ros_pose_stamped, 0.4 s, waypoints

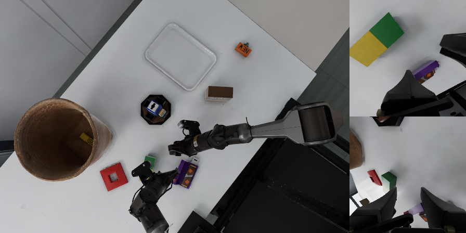R 284 90 58, 27 56 -78, -64 -51 -58, 47. L 262 192 73, -7 -27 -96, -26 -93 28, 0. Camera 335 44 938, 5 -6 -100, -77 -64 0
right_pose: {position: {x: 0.2838, y: 0.0896, z: 0.0584}, orientation: {x: -0.867, y: 0.374, z: -0.017, w: 0.328}}
right_gripper: {position: 0.0475}
left_pose: {position: {x: 0.2625, y: 0.1921, z: 0.0732}, orientation: {x: 0.981, y: -0.133, z: -0.017, w: 0.138}}
left_gripper: {position: 0.0000}

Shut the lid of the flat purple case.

right_pose: {position: {x: 0.2316, y: 0.0717, z: 0.0624}, orientation: {x: -0.810, y: 0.514, z: 0.159, w: 0.233}}
right_gripper: {position: 0.0479}
left_pose: {position: {x: 0.2625, y: 0.1921, z: 0.0734}, orientation: {x: 0.981, y: -0.133, z: -0.017, w: 0.138}}
